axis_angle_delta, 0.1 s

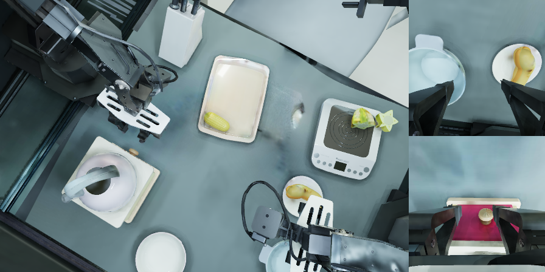R 102 -229 84, 30 -2 -95, 2 100 -2, 38. L 116 197 99, -1 1 -100, -98 -19 1, 61. Camera 135 -18 766, -16 -9 -98, -48 87 -1

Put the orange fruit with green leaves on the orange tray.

right position: -3.2 -2.5 4.0; rotation: 0.01 0.58 -0.81 8.5; gripper: 6.2
left position: -3.9 0.0 -1.2; rotation: -0.87 -0.21 -0.44 0.4; gripper: 6.2
